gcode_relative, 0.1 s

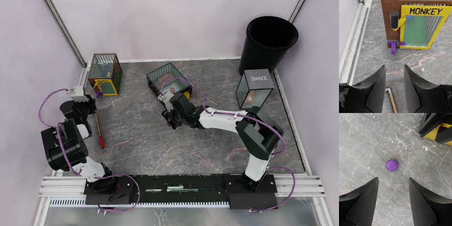R 296 25 74, 47 52 -71, 75 -66 0, 46. L 390 428 119, 97 4 -22, 4 -100 0, 26. Camera -176 1 949, 50 4 -86, 0 -100 -4

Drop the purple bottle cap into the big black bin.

T1 G91 G1 X0.0 Y0.0 Z0.0 A0.0 B0.0 C0.0 S45.6
T2 G91 G1 X0.2 Y0.3 Z0.3
